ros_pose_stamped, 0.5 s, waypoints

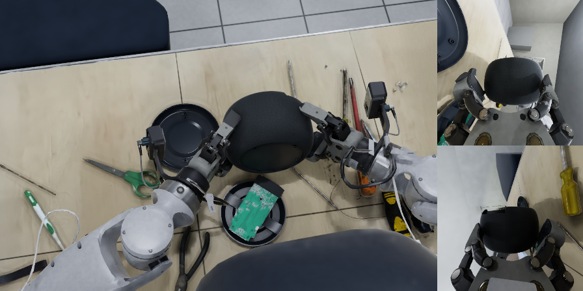R 436 -142 127, 67 69 -27, -21 -17 -96, 117. L 436 -11 127, 72 -63 -27, 21 -17 96, 117. Camera 176 47 856, 31 -4 -95, -14 -99 0
right_pose: {position: {x: 0.4362, y: -0.1416, z: 0.1274}, orientation: {x: -0.734, y: 0.313, z: -0.217, w: 0.563}}
right_gripper: {position: 0.1170}
left_pose: {position: {x: 0.4359, y: -0.0107, z: 0.1274}, orientation: {x: 0.725, y: 0.330, z: 0.248, w: 0.551}}
left_gripper: {position: 0.1171}

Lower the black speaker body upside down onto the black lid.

right_pose: {position: {x: 0.3975, y: -0.1186, z: 0.1381}, orientation: {x: -0.767, y: 0.382, z: -0.064, w: 0.512}}
right_gripper: {position: 0.1134}
left_pose: {position: {x: 0.3871, y: -0.0132, z: 0.1371}, orientation: {x: 0.734, y: 0.444, z: 0.103, w: 0.503}}
left_gripper: {position: 0.1135}
